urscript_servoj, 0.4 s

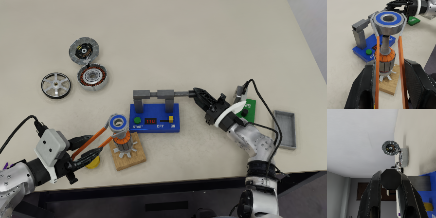R joints -28 -11 -33 28 88 55 -1, 410 -149 103, 89 46 0, 0 0 -100, 19. L joints -45 88 -57 -7 -76 -1 -41, 300 122 171, 40 -85 -35, -90 -43 1, 30. Camera 60 31 687, 48 -12 -87, -25 -97 0
servoj([-0.4828, -0.1987, -0.5731, 0.4805, 1.5297, 0.9595, -0.0099]) # right
rq_move(196) # right
servoj([-0.7919, 1.5419, -0.9974, -0.1277, -1.3205, -0.0199, -0.7090]) # left
rq_move(163) # left

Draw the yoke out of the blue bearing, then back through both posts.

servoj([-0.4978, -0.1095, -0.5312, 0.4401, 1.4838, 0.8913, -0.0240]) # right
rq_move(208) # right
servoj([-0.7498, 1.4945, -1.0275, -0.0932, -1.2666, -0.0783, -0.6829]) # left
rq_move(255) # left
